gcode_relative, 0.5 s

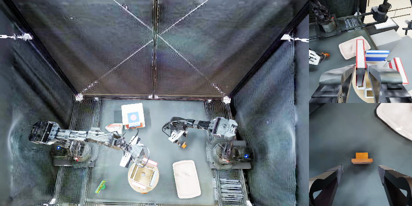R 78 -201 62, -34 -37 -87, -73 69 -1, 55. L -88 47 337, -29 -69 -66, -93 35 4, 18. Camera -224 9 1256, 44 -1 -90, 1 -100 2

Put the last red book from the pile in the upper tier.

T1 G91 G1 X0.0 Y0.0 Z0.0 A0.0 B0.0 C0.0 S55.9
T2 G91 G1 X-1.3 Y0.5 Z-7.7 A0.0 B0.0 C0.0 S0.0
